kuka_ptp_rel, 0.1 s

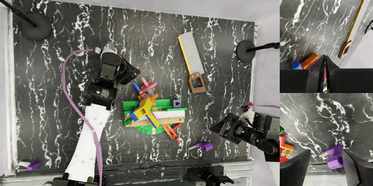R joints -7 89 65 -62 -8 21, 253 -297 89, 8 13 -99, -46 -88 -15, 58. L joints -13 128 98 -21 26 -61, 509 77 76, 45 -57 -69, 43 -54 72, 0. Camera 458 179 723, -6 -18 -98, 2 -98 18

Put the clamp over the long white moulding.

R: PTP_REL {A1 -1.80, A2 0.19, A3 -0.27, A4 -1.68, A5 -0.89, A6 1.38}
R: GRIP(57.7)
